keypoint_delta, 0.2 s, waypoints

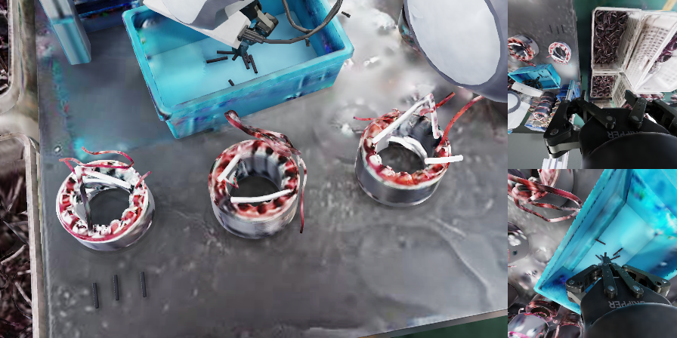R -47 789 600, 5 100 -2, -85 5 53, 3. L -426 462 250, -12 88 45, -97 -1 -24, 88. Camera 856, -3 89 45, 100 3 0

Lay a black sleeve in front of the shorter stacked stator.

R505434506493500499500499494
